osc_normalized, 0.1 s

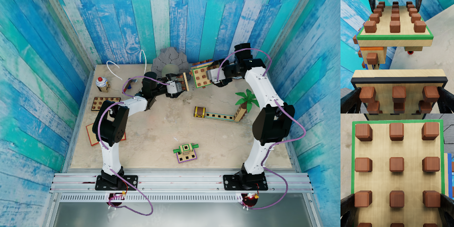R 472 -162 229, 42 61 -67, 71 24 66, 77. L 457 -12 185, 43 -89 -16, -72 -23 -65, 77. Camera -152 25 943, 49 2 -87, 0 -100 -2

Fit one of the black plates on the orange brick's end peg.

[0.000, 0.000, 0.000, 0.000, 0.000, 0.000, 0.20, 0.000, 0.000, 0.000, 0.000, 0.000, 0.000, 0.20]
